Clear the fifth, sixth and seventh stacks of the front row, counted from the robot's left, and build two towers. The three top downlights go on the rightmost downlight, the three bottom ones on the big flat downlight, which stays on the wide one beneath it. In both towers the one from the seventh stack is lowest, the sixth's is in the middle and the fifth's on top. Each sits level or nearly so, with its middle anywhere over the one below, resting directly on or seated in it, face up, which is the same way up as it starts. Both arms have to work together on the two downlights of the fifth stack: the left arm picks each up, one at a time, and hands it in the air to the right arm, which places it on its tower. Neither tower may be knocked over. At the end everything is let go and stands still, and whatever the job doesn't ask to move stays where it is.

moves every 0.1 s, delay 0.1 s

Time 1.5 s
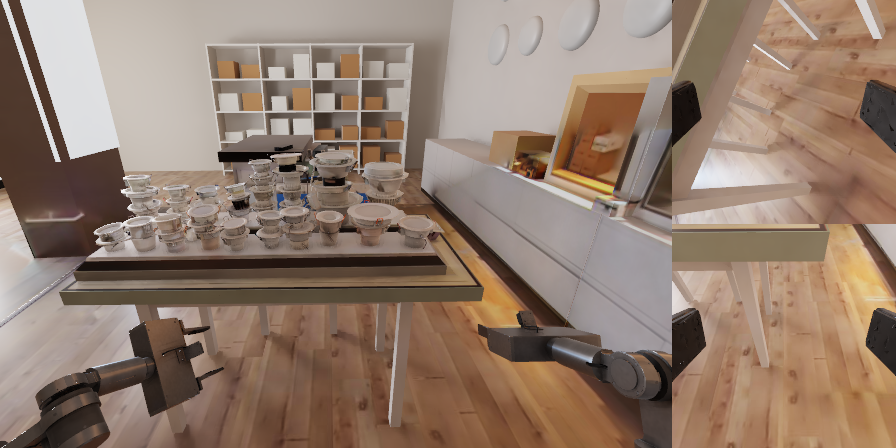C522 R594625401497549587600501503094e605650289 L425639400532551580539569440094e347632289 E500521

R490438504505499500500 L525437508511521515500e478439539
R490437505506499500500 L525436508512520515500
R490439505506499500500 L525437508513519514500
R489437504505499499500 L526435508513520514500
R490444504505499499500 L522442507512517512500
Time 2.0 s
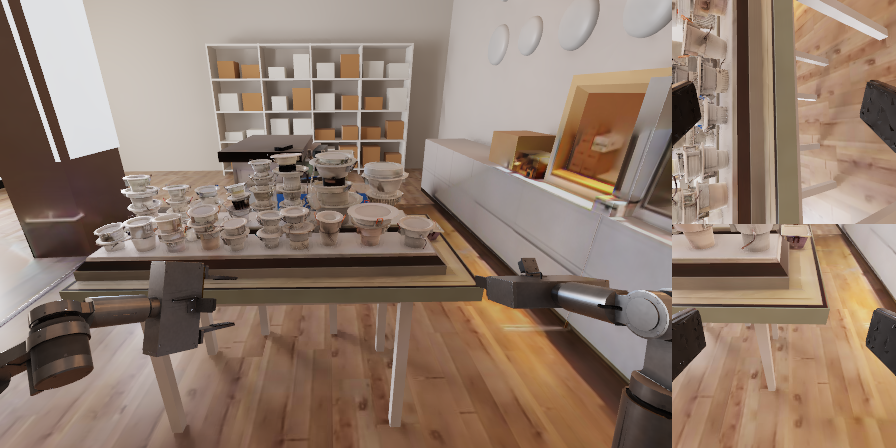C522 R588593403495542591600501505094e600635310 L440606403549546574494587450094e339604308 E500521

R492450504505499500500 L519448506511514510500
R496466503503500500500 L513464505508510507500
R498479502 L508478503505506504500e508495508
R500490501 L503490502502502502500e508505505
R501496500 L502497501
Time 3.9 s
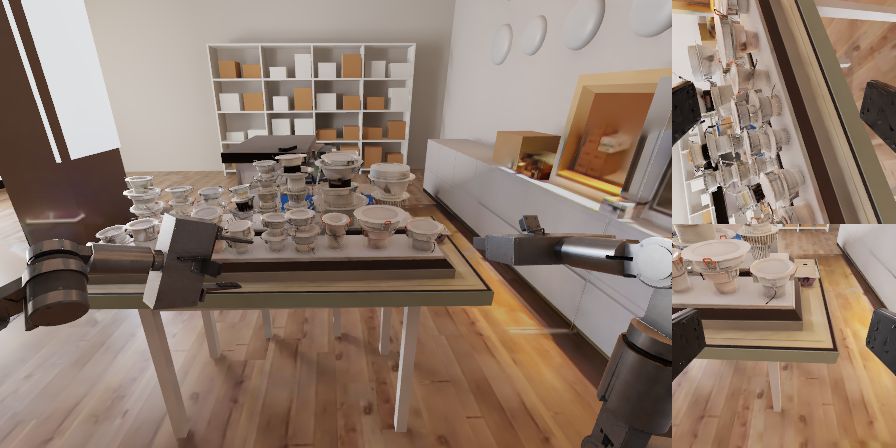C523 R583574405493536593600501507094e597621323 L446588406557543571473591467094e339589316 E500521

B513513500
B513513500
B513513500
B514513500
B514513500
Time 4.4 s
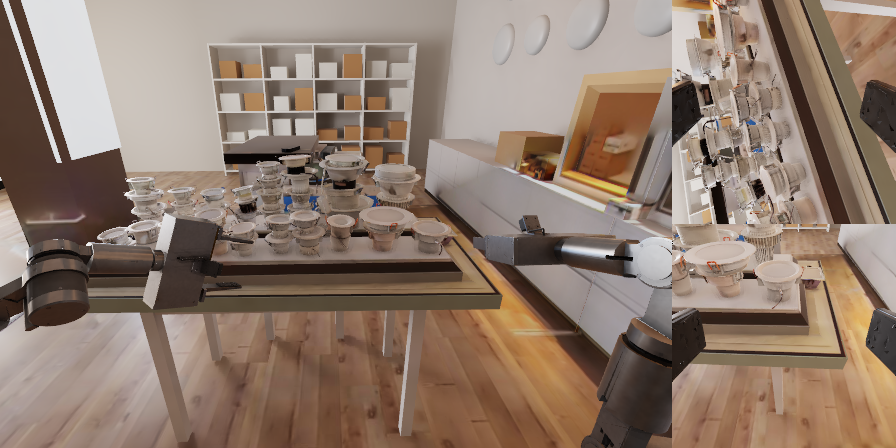C522 R588573406494536593600501506094e601621323 L451587408557543570473591467094e343588318 E500521

B514513500
B514514500
B514514500
B514514500
B514513500
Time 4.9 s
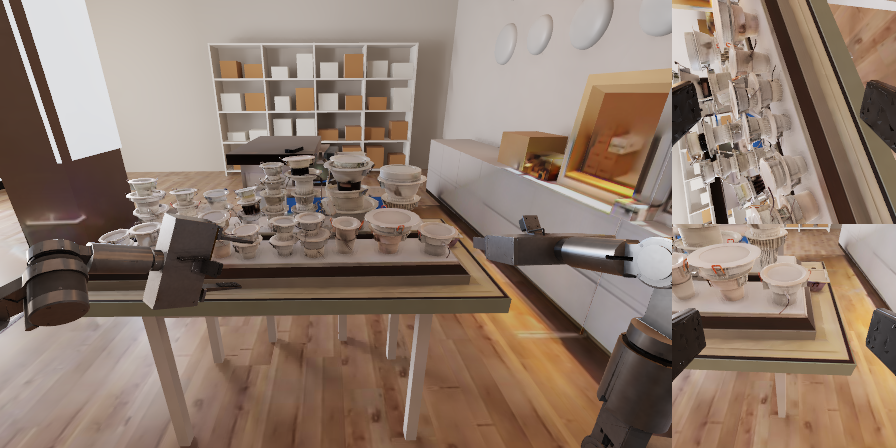C523 R587576405495536593600501506094e600623323 L449589408557543570473591467094e342591318 E500521

B513513500
B513513500
B513513500
B514513500
B514513500
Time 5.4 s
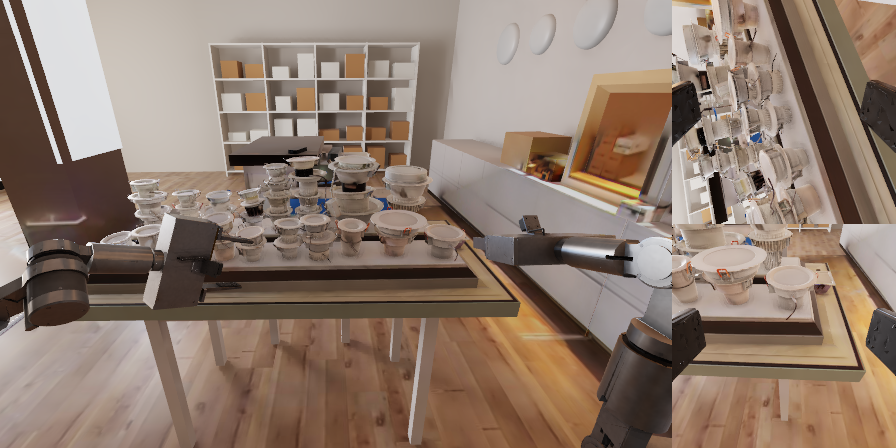C522 R587576409494536593600501506094e600623327 L450589411557543570473591467094e343591321 E500521

B514513500
B514513500
B514513500
B514513500
B513513500
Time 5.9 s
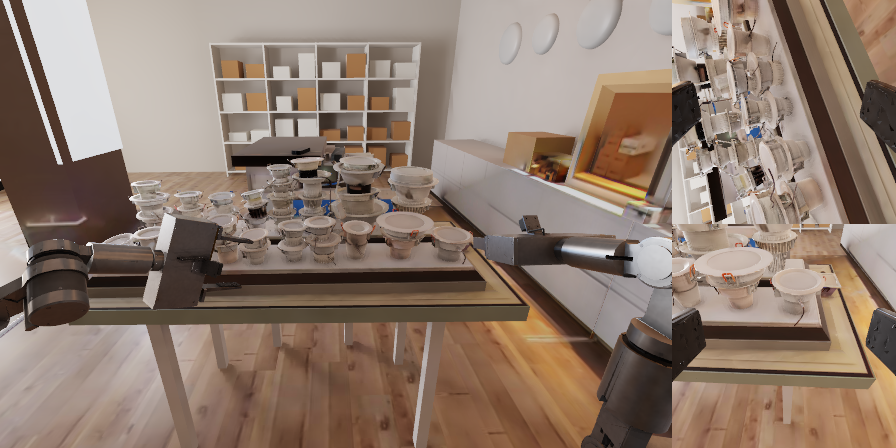C522 R585573404494536593600501506094e598620322 L447586406557543570473591467094e340587316 E500521

B513513500
B513513500
B514513500
B514513500
B514513500
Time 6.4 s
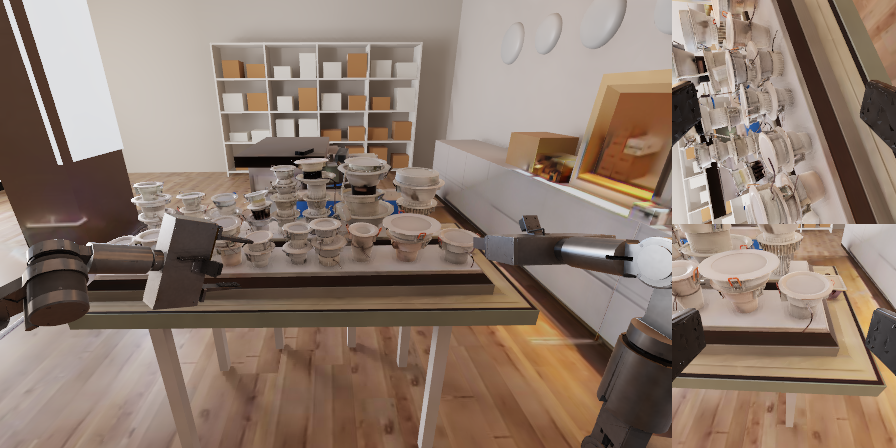C522 R590576404494536593600501506094e603623322 L452589407557543570473591467094e345590317 E500521

B514513500
B514513500
B514513500
B513513500
B513513500
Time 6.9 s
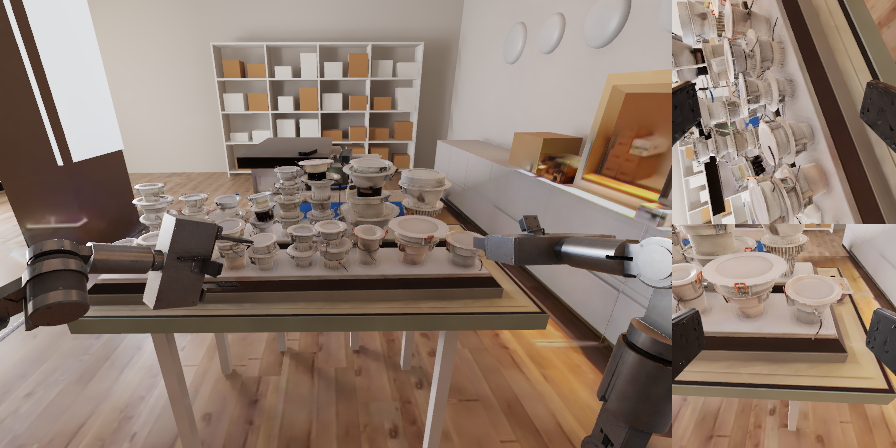C522 R586574403495536593600501505094e598621320 L448588406558543570473591467094e341589317 E500521

B513513500
B514513500
B514513500
B514513500
B514513500
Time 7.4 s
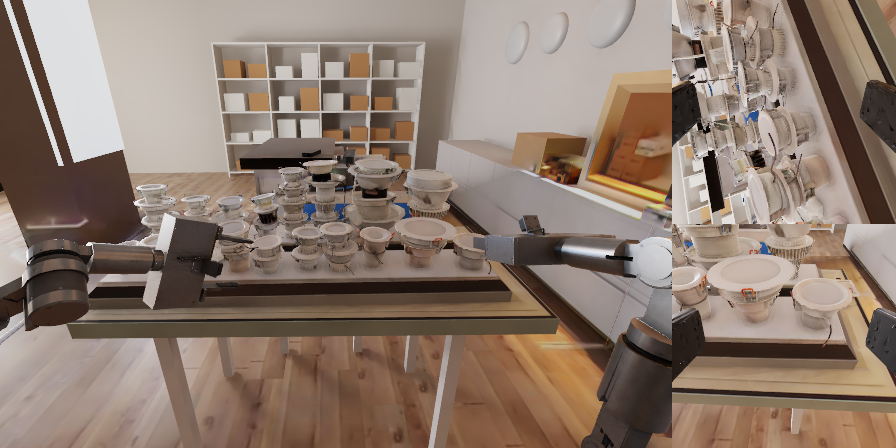C523 R583575403495536593600501506094e595622320 L445589406558543570473591467094e338590316 E500521

B514513500
B514513500
B514513500
B513513500
B513513500
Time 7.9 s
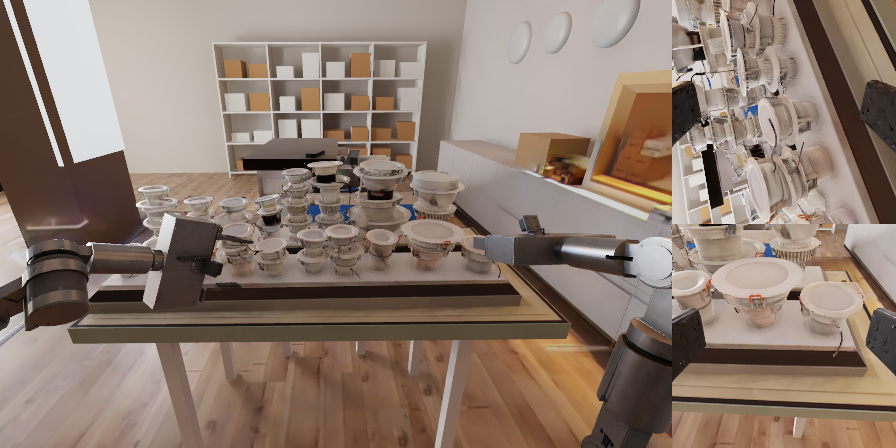C522 R589572402495536593600501505094e601620319 L451586405558543570473591467094e343587316 E500521

B513513500
B514513500
B514513500
B514514500
B514514500
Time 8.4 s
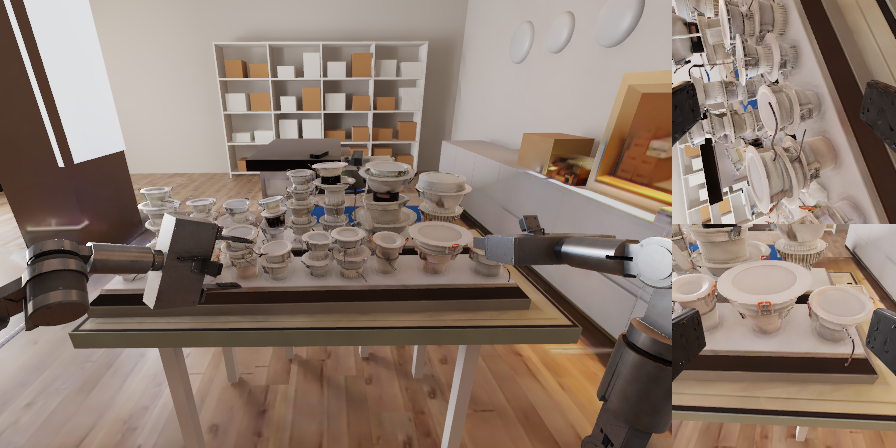C523 R585574405494536593600501506094e598621323 L448587407557543570473591467094e340588317 E500521

B514514500
B514513500
B514513500
B513513500
B510510500
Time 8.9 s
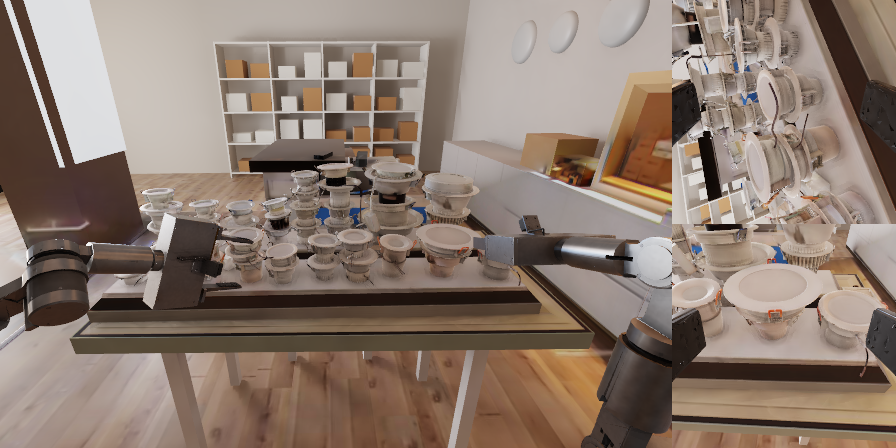C522 R586573405493536593600501507094e600621323 L449587406556543571474591467094e343588315 E500521

B506506500
hold
hold
hold
hold
R493501503501500500486
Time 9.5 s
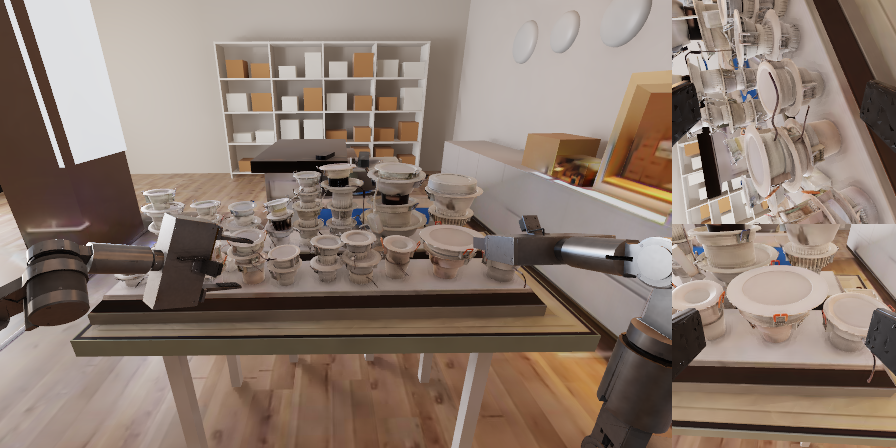C523 R583573405494536593600501506094e595621323 L446587408557543570473591467094e338588318 E500521

R486502505501500500486
R470506508501499500495
R456508512502499500500
R446510516503499500500
R437511518503499500500e455510486
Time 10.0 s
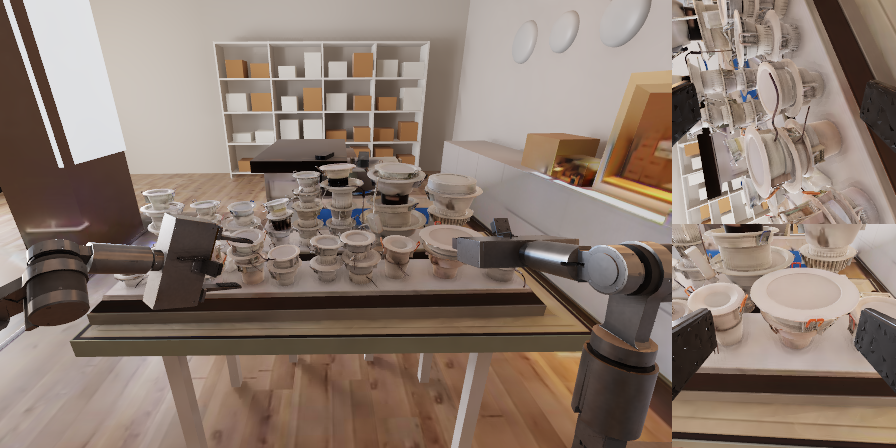C523 R569575410494534594600501506080e587623320 L446587408557543570473591467094e338588318 E500521

R436512518503499500500e456507486
R436511518503500500500
R435512519503500500500
R433511518503499500500
R442510515503499499500
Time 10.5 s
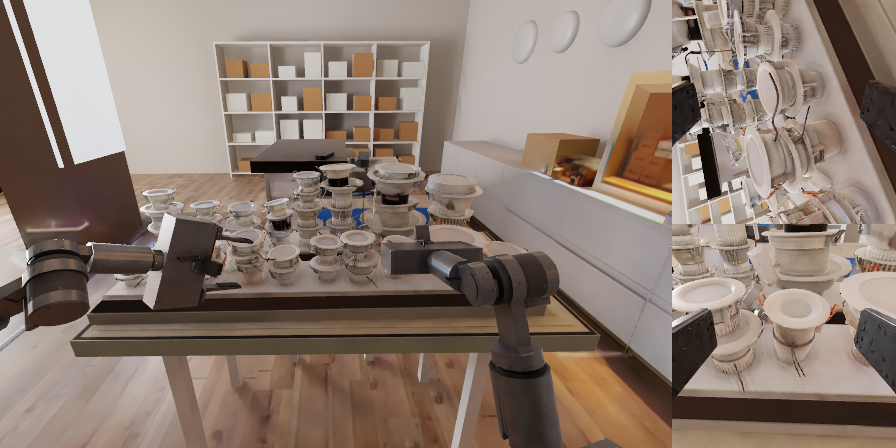C523 R535582420494529596600501506080e568626314 L446587408557543570473591467094e338588318 E500521

R449508513e484492500
R465506510e492492504
R479502506502499500500
R490501502
R497500500
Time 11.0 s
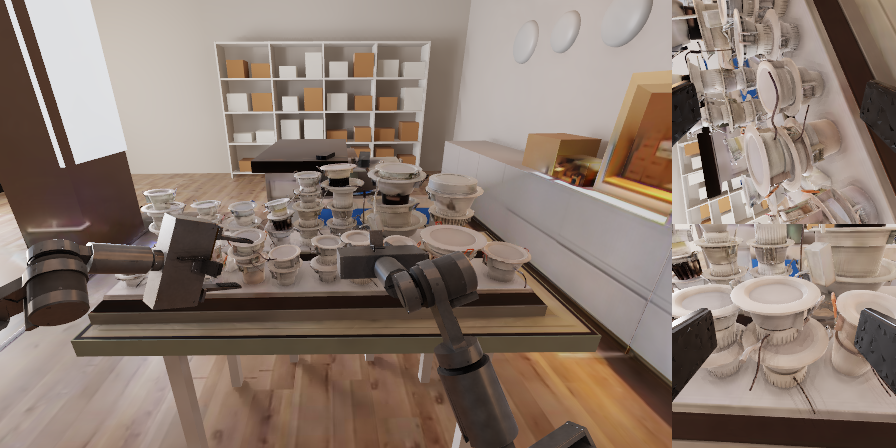C523 R516585426493525596600500507080e561623313 L446587408557543570473591467094e338588318 E500521

hold
hold
R501504503501497500493
R501508507503494500493
R503518514506488501500
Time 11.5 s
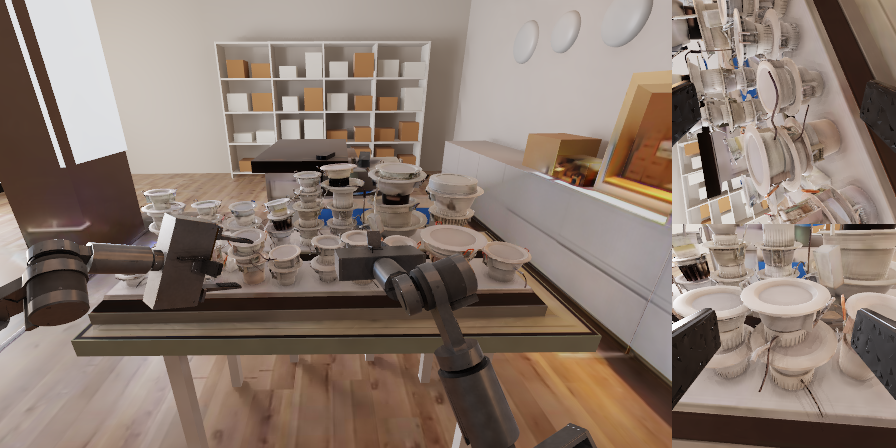C523 R515586426489524597599500511075e564625313 L446587408557543570473591467094e338588318 E500521

R503525518508483502500
R501525523508483502500
R501524528507484502500
R498516529505490502500
R495507530503495501500
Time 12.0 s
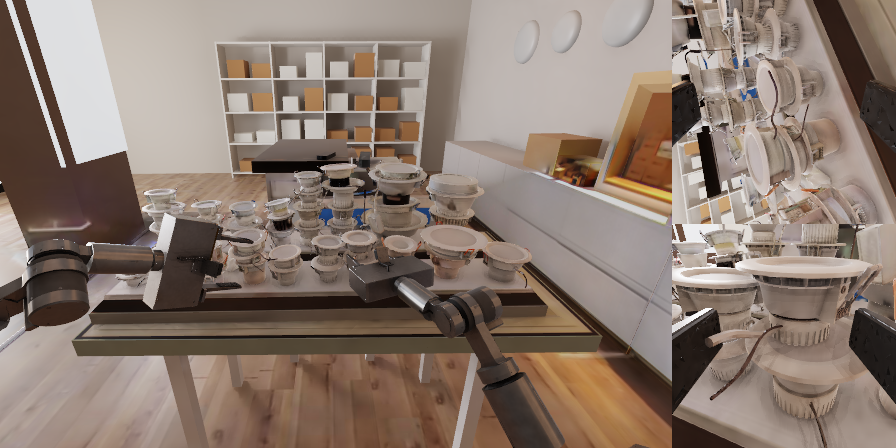C523 R515598438462511592593500538074e585633313 L446587408557543570473591467094e338588318 E500521

R491503524
R491498520e485488508
R493499513e484493503
R494499507
R498500503
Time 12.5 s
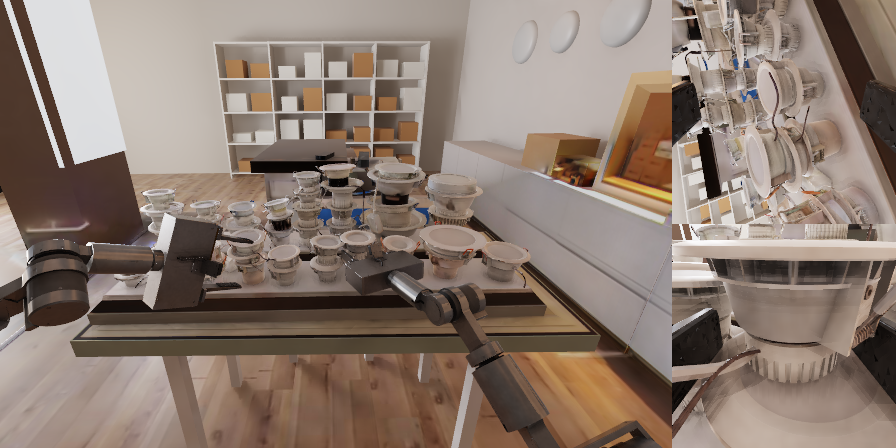C523 R511600449459509591591500541074e584628318 L446587408557543570473591467094e338588318 E500521

hold
hold
hold
R500500500500500500460
R500500500500500500460
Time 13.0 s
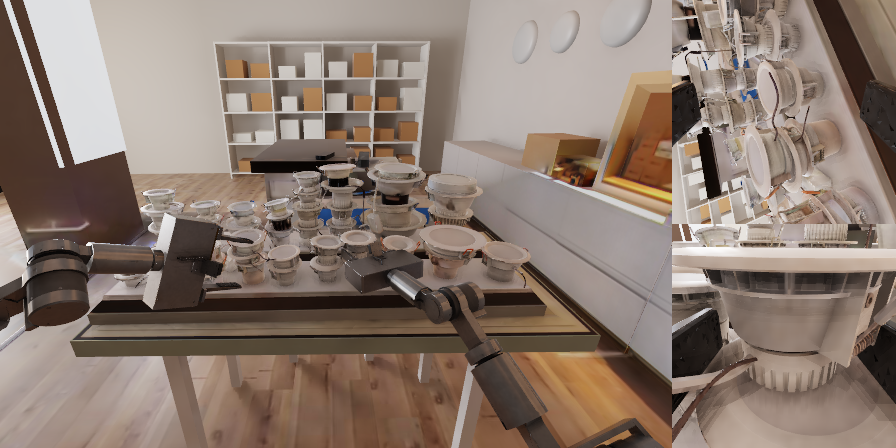C523 R511599449459509591591500541065e584627318 L446587408557543570473591467094e338588318 E500521

R500499500500500500460
R500499500500500500460
R500500500500500500460
R501497499
R502494499
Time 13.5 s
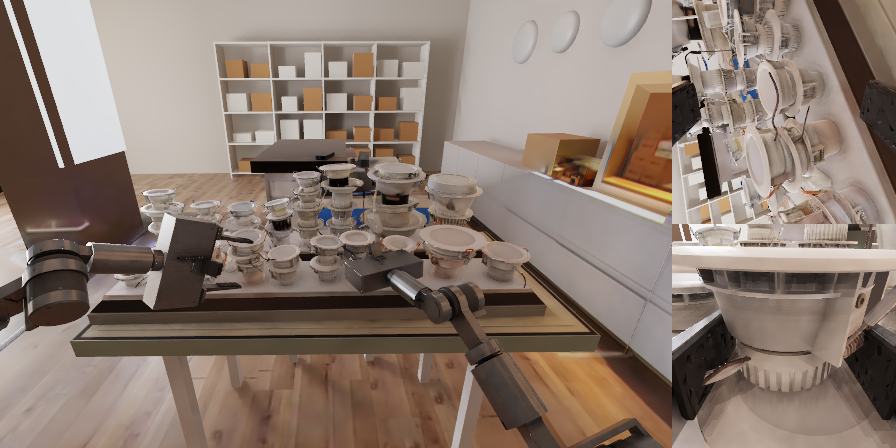C523 R511599449459509591591500541057e584627318 L446587408557543570473591467094e338588318 E500521

R504486497
R506478495e494497500
R514471493e497498501
R522471491
R533474492
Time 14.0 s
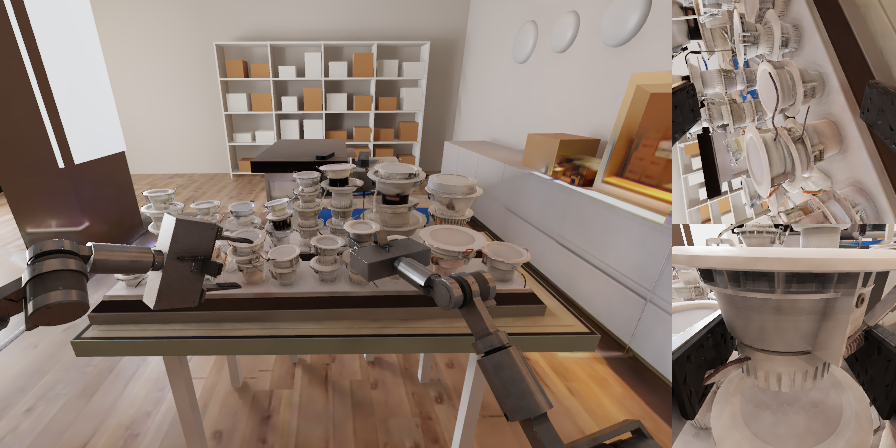C523 R515589446459509591591500541057e584626319 L446587408557543570473591467094e338588318 E500521

R546478495499501500490
R557483496500504500490e522504498
R561490496500506500490e519509493
R564497495499508501490
R565499495500509500490
